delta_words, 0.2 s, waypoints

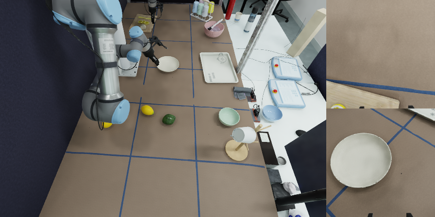R -57 818 974, 33 91 24, 58 0 -81, 48. L -98 871 1661, 0 96 27, -4 27 -96, 62. Camera 1000, 0 82 57, 100 0 0

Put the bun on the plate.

R right 0 tipaway 0 close 1 L left 11 up 2 near 10 tipnear 1 ccw 1 close 1
